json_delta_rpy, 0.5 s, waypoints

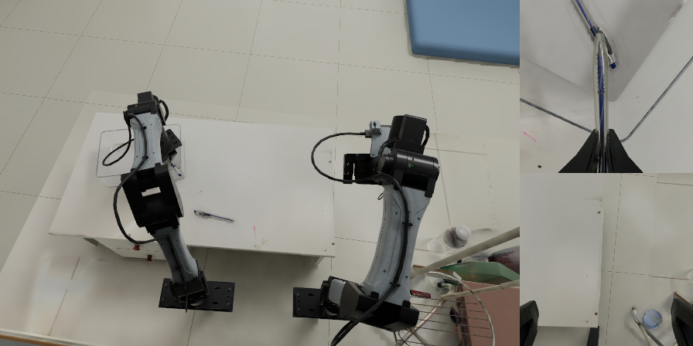R 278 -229 577, 48 1 -88, 4 -100 1, 98. L 380 324 386, 5 2 -100, 68 -74 2, 7. Camera -104 16 1258, 46 2 -89, 6 -100 1

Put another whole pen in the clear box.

{"right": {"position": {"x": 0.0, "y": 0.3, "z": 0.0}, "rotation": {"roll": 0.1, "pitch": 0.0, "yaw": 0.0}}, "left": {"position": {"x": 38.3, "y": 107.2, "z": -4.9}, "rotation": {"roll": -0.6, "pitch": -3.9, "yaw": 23.7}, "grip": 0.00}}
